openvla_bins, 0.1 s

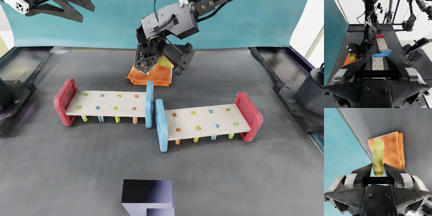R -37 -174 630, -5 2 100, -43 90 -4, 37. L -151 -188 360, 87 40 29, -5 66 -75, 60. Camera 398, 2 -72 -70

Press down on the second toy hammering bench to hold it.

126 127 132 129 128 125 0 125 126 127 129 129 125 232
